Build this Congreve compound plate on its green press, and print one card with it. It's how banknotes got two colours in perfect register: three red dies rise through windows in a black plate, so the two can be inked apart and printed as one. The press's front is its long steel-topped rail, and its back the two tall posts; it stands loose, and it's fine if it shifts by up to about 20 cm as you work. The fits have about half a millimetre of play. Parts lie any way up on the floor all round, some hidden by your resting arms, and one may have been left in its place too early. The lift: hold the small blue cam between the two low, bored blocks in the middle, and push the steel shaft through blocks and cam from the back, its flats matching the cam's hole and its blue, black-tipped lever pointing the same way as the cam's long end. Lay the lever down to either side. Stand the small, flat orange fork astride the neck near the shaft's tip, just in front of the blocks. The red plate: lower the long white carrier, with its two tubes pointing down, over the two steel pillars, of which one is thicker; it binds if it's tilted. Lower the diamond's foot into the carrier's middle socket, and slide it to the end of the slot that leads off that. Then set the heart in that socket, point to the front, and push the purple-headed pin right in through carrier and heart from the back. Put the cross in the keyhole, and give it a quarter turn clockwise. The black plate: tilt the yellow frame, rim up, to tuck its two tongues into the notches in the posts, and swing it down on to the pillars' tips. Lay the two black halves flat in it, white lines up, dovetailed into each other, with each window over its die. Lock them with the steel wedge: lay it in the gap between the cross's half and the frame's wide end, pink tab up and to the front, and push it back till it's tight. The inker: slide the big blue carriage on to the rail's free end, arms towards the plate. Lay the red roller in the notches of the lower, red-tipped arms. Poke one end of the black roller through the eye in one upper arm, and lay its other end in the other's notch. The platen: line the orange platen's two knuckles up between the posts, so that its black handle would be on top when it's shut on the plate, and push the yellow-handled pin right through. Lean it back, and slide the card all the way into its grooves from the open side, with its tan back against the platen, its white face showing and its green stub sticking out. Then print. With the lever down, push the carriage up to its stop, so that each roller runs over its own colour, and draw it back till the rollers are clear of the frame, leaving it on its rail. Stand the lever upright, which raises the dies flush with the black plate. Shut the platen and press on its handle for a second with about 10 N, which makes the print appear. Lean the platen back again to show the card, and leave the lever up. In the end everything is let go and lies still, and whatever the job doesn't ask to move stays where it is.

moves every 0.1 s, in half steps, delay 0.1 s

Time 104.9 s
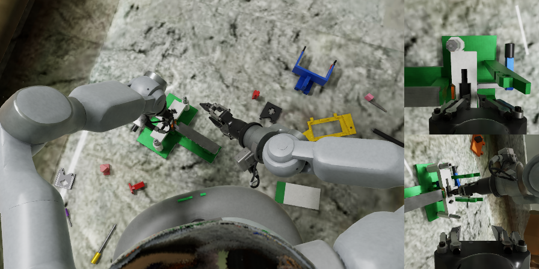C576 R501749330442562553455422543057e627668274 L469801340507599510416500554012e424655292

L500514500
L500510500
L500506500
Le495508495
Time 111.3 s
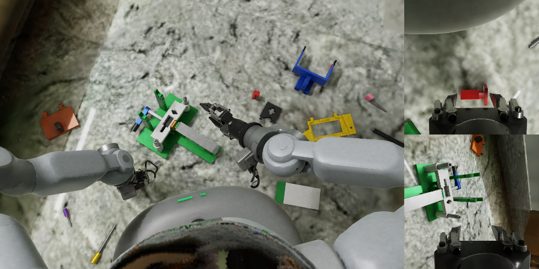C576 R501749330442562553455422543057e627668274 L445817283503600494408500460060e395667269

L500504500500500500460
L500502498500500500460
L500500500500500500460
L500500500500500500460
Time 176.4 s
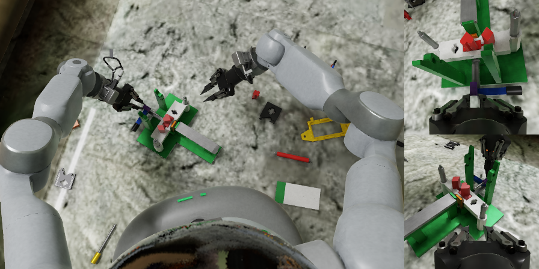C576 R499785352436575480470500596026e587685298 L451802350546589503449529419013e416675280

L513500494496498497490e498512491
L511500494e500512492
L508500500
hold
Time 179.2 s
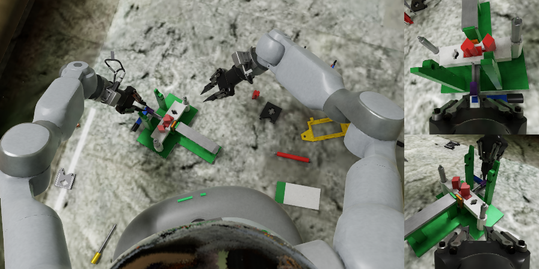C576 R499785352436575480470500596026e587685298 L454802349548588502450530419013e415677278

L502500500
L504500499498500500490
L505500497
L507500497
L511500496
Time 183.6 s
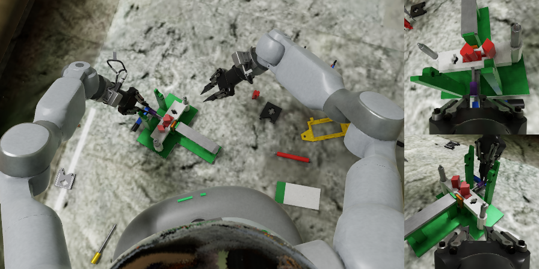C576 R499785352436575480470500596026e587685298 L456802347550587501449530419013e415677278

hold
hold
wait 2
L497500504505494507490
L495500503508486514490
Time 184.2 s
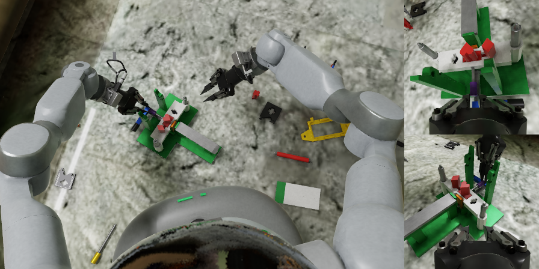C576 R499785352436575480470500596026e587685298 L455802348548588502449530419013e414676278

L507494497505492507490
L516498489
L507500495
L507502495
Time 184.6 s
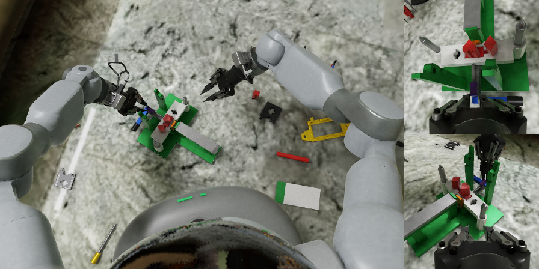C576 R499785352436575480470500596026e587685298 L454801348544590507452530417013e409673277

L507502495
L507502495
L507502495
L507502495
L507502495
L507502495
L507502495
L507502497
L507500497
L505500497
L505500497
L505500497
L505500497
L505500497
L505500497
L507502495495504493490
L507504495490508486490
L506506499489506484490
L492502509495500493490
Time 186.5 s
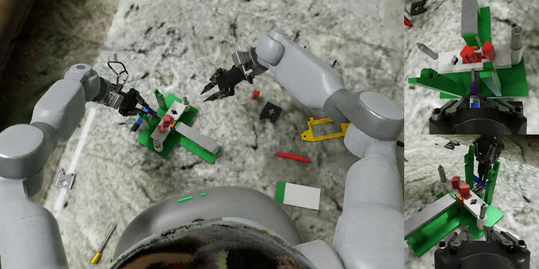C576 R499785352436575480470500596026e587685298 L457802346550587500450529418013e413676278

L488500510
L488498508
L488496510
L490496510
L490496508
L488496508
L490496508
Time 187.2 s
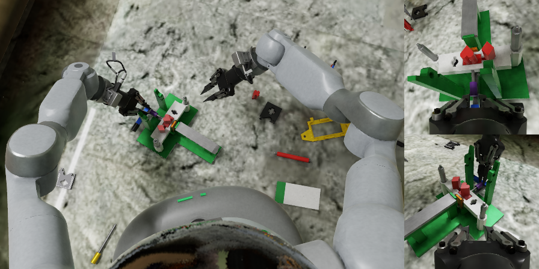C576 R499785352436575480470500596026e587685298 L457802346552585499451529418013e418679278

L490496510
L490496510
L490496510
L490498508
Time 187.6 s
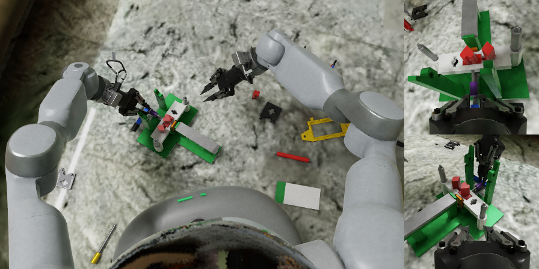C576 R499785352436575480470500596026e587685298 L457802346552585499450529418013e418679278

L490498508
L490498508
L490498508
L493496507
L497496504
L500496502
L502498502
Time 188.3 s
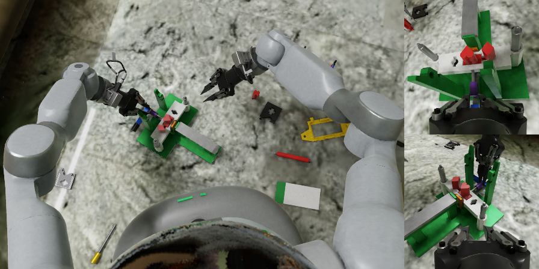C576 R499785352436575480470500596026e587685298 L457802346552586499451529418013e417679278

hold
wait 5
L500498502
L502496502
L502496502
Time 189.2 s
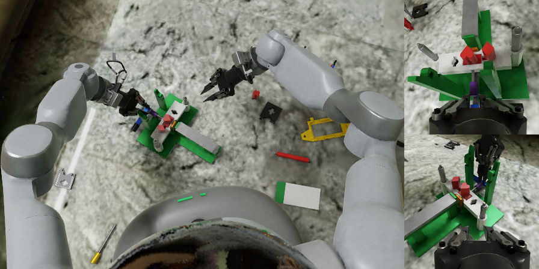C576 R499785352436575480470500596026e587685298 L457802346551586500451529418013e416678278

L501496504
L501496504
L501494504
L502494502
L500496502
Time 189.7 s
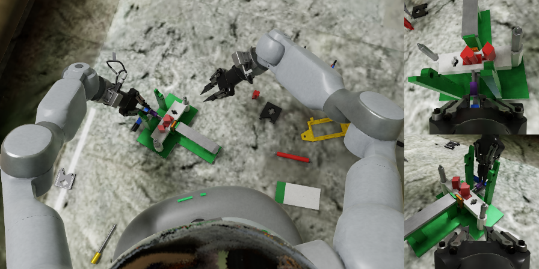C576 R499785352436575480470500596026e587685298 L457802346551586500451529418013e416678278

hold
L500500502
hold
L501502504
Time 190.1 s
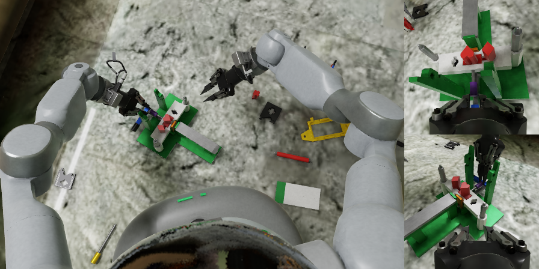C576 R499785352436575480470500596026e587685298 L457802346551586500451529418013e416678278

L501500504
L501498504
L501496504
L500496502
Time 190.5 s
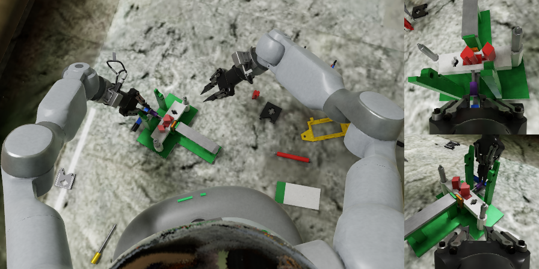C576 R499785352436575480470500596026e587685298 L457802346551586499451529418013e416678278

L499496504
L499496504e501508496
L499498504
L499498504
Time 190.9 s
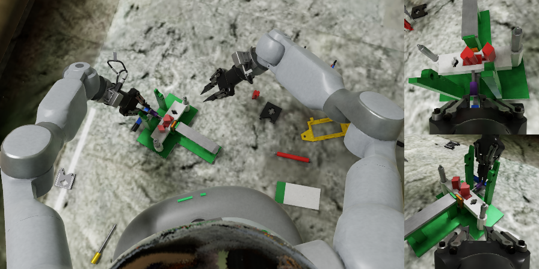C576 R499785352436575480470500596026e587685298 L457802346551586499450529418013e416678278

L497498504
L497498504
L497498504
L497498504
L497498504
L497498504
L499498504
L499498504
hold
L495498505
L490496508
L491498506500500500514
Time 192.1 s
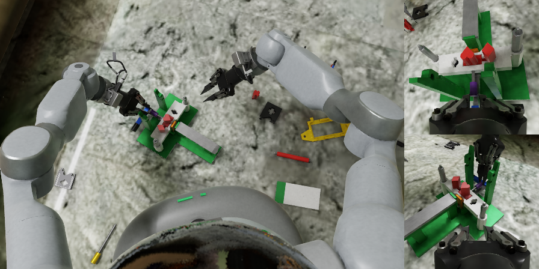C576 R499785352436575480470500596026e587685298 L457802346552586499451529418013e416679277

L493500507500500500506
L496502501
L494504497
L494504497
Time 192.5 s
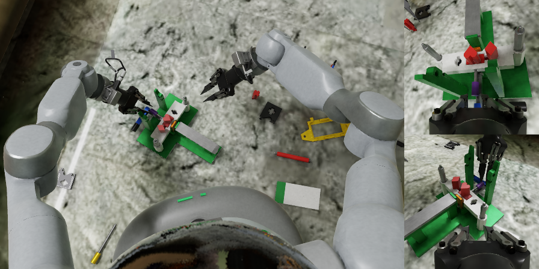C576 R499785352436575480470500596026e587685298 L457801348552585500451530418020e417679278

L495504495
L491496496
L487490495
L482484499
L480484498
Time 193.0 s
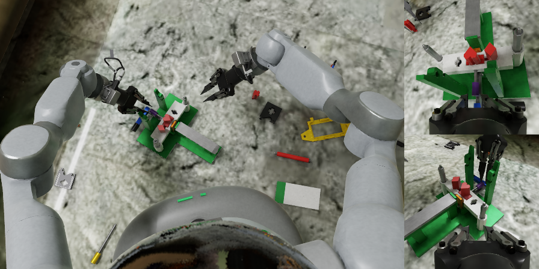C576 R499785352436575480470500596026e588685298 L456799348553585500451530418019e414678277

R504476501513494494500 L461470489504484503500
R506454503524486490500 L442454483506470503500
R490438500526482491500 L437452466506472499500
R476442496522484490500 L460458462507478495500e409474420
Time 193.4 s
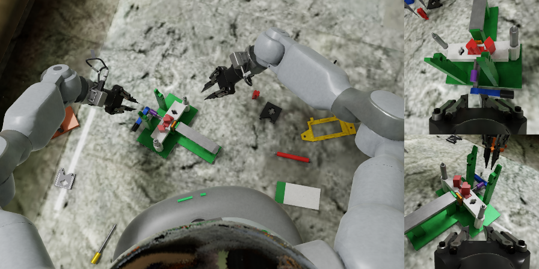C576 R500780353441579485465492593026e593682298 L446792348550586511464533413019e398671269

R471452491518486491500 L462472462505480497500e430484426
R459454490518486491500 L452478463505478497500
R449456488520486490500 L449480460505478497500
R446456486518486493500 L445486459505480497500
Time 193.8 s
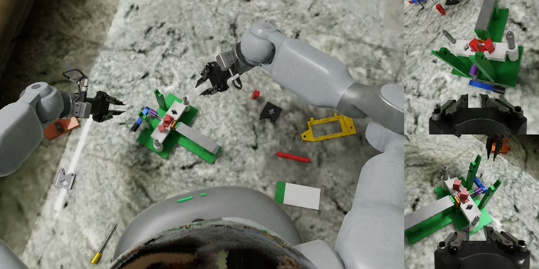C576 R494771352449585491456482588026e595677300 L437785343550583524480538410019e384666255

R438464482516484493490 L454490463505480497500
R435472486516484489490 L458492464505476495500
R430474481516484491492 L458494464503478494500
R428488480516482491491 L467500469503478494500
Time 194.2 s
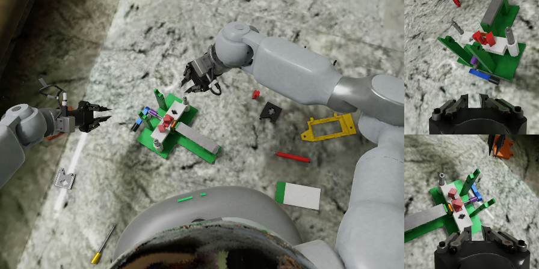C576 R482764351455589498446475581018e590675304 L427781338548580537497543410019e376662242

R428502482517482487493 L477500479505476495500
R430506483514484488500 L484504477505480495500
R436524484512486490500 L492506480500490498500e495506473
R445542488512486488500 L497508485e499508486
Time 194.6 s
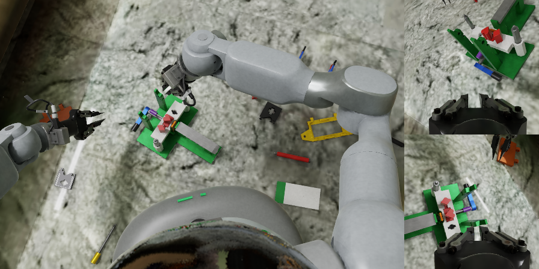C576 R469764348462593503436471571010e578674309 L423780335545576547512547413019e373661235

R445548488512486488500 L498506491
R453554491510486488490 L494510489
R464564495510488490490 L492512488
R470568496510490490496 L492512488
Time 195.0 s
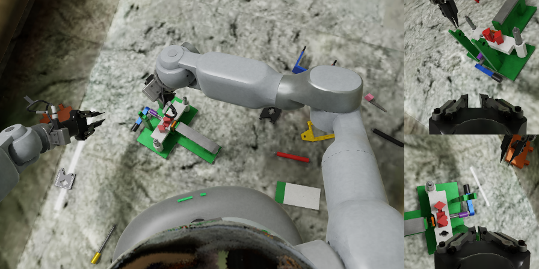C576 R460774347469595508427471562002e565677310 L423779335545576548513547413019e373662233

R479574494508490491500 L496508491
R482566497505490493500 L498508491
R492558499503494493500 L496508491
R494544501503496494500 L496506491
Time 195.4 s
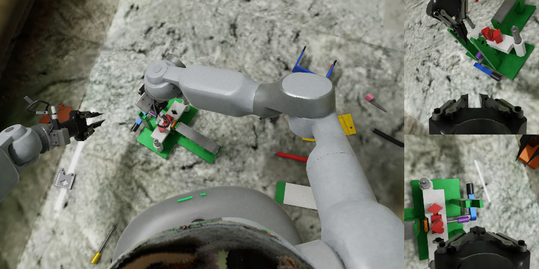C576 R456787347474596511422472556000e554680308 L423780335545576548513547413019e373662233

R494526499 L498506491
R498524500503498496500 L498506491
R498524502 L497506493
R499524496 L495508493
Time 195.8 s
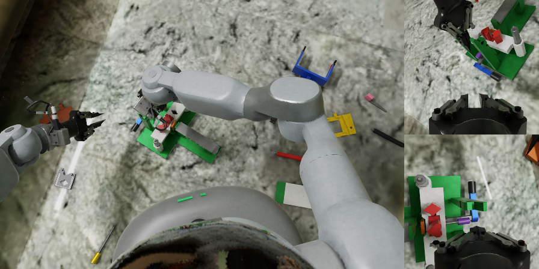C576 R455793347476596513420473554000e550682307 L423780335545576548513547413019e373662233

R500520500502498498500 L495508493
R500518500 L498506491
R498516498 L500506492
R500516500500498498500 L500506492
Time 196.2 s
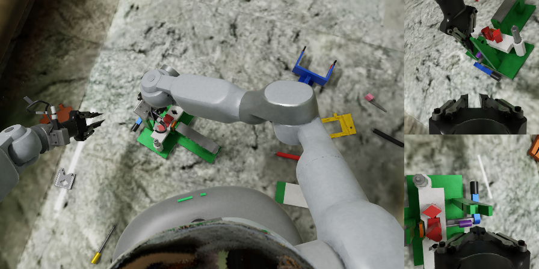C576 R454797347477596513419473553000e547683306 L423780335545576548513547413019e373662233

R500516500 L495506493
R500510498 L495506493
R500506498 L497506493
L497508493
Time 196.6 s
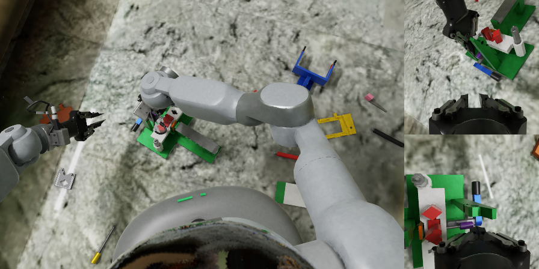C576 R454799347477596513419474552000e546684305 L423780335545576548513547413019e373662233

L497508493
L497506493
L498506491
L498506491
L498506491
L497506493
L497506493
L497506493
L497506493
L497506493
L499504496
hold
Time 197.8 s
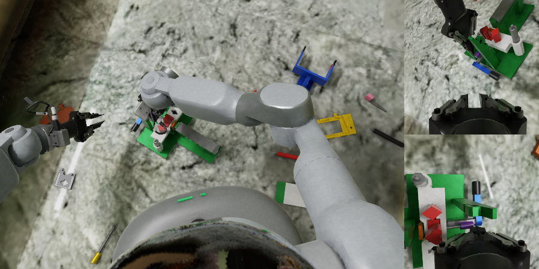C576 R454799347477596514419474552000e545684305 L422780334544576547513547412019e373662233

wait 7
R495510503500498498500
R491516504
R491514502
R498512500
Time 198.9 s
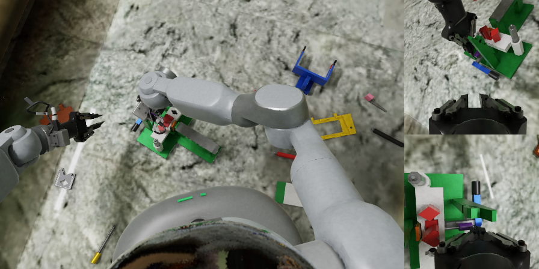C576 R453801347478597513418474551000e543685304 L422780334544576547513546412019e373662233

R502514500
R502510498
R504502499
R504498499
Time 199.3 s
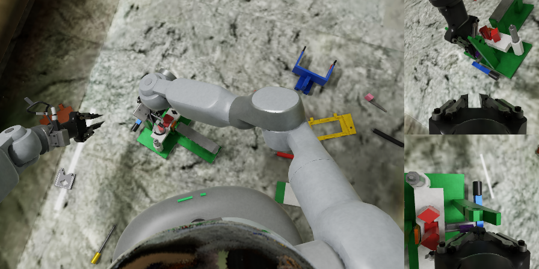C576 R453803347478597513418474551000e542686303 L422780334544576547513546412019e373662233

R509498498
R509498498
R511498496
R513500494
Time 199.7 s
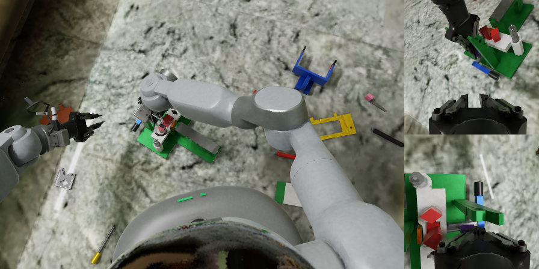C576 R454803346478597513418474551000e543686303 L422780334544576547513546412019e373662233

R511500498
R506502499
R504502499
R504502499
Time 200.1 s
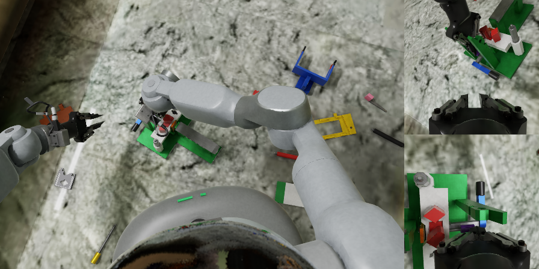C576 R455802346478597514418474551000e545686304 L422780334544576547513546412019e373662233

R504502499
R504502499
R504502499
R504502499
R504502499
R504502499
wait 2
R507500497
R511500494
R513502494
R511502494
R511502494
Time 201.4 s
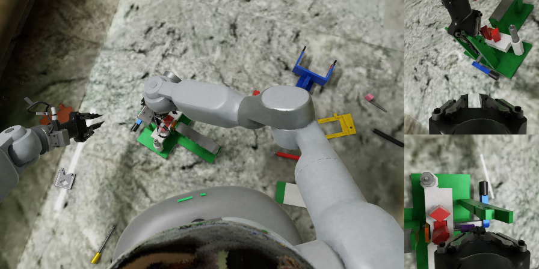C576 R457802345478597514418474551000e547686304 L422780334544576547513546412019e373662233

R514502492
R514502492
R514502492
R509502496
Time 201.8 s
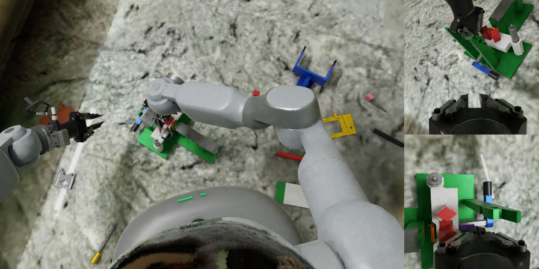C576 R458802344478597514418474551000e550686304 L422780334544576547513546412019e373662233

R506502499
hold
hold
R500492500
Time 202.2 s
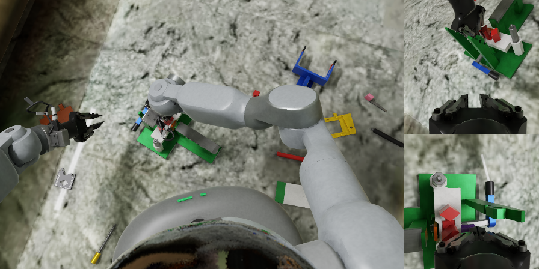C576 R459802343478597514418474551000e551686304 L422780334544576547513546412019e373662233

R500484502
R502470500
R502460498
R496470499
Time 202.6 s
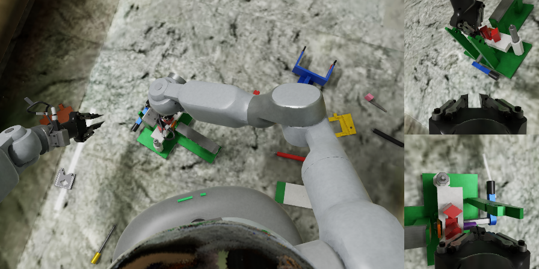C576 R461800343479597513418476552000e552685305 L422780334544576547513546412019e373662233

R489482504
R489492504
R489492504
R489492504
R489492504
R489492504
R489492504
R489492502
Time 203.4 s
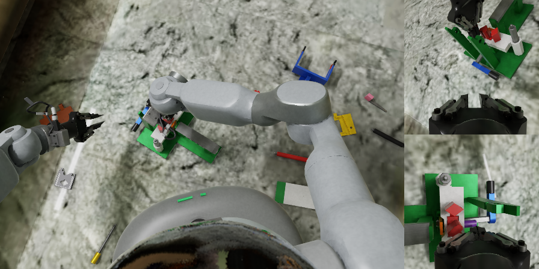C576 R461797342479597513418475551000e554684306 L422780334544576547513546412019e373662233

R491494502
R494496501
R496498501
hold
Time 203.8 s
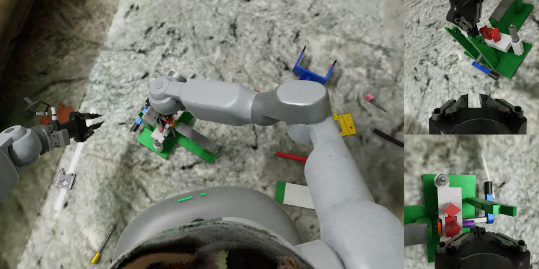C576 R461797343478597513418475551000e555683306 L422780334544576547513546412019e373662233

R498498502
R498498502
R498498502
R498498502
R498498502
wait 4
R516476499485504503500
R535452498472508509500
R559440519470516511500
R572448520470520509500
R572458518472520507500
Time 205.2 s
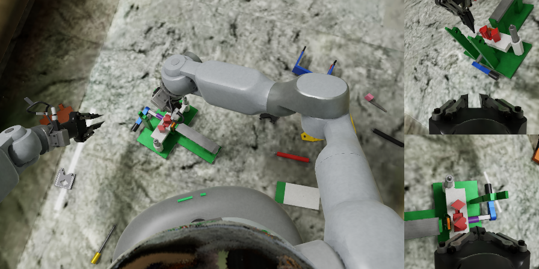C576 R467788342473596496423481561000e563680308 L422780334544576547513546412019e373662233

R570462519475522505500
R552476516483516503500
R552478516486518501500
R561476511480522500500
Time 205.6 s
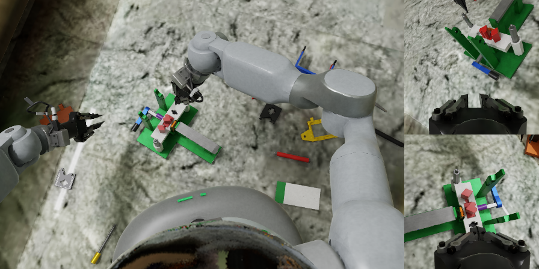C576 R479781344468593485433489573000e573678308 L422780334544576547513546412019e373662233

R552482514486518499500
R554486518488522500514
R561480511482526501506
R553488512488520500500
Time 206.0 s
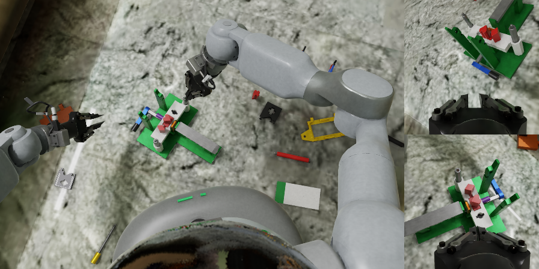C576 R488776346464591479444497583004e580676307 L422780334544576547513546412019e373662233

R552490514490522498500
R557486509486528499505
R572486516484536497510
R574488518487536495509
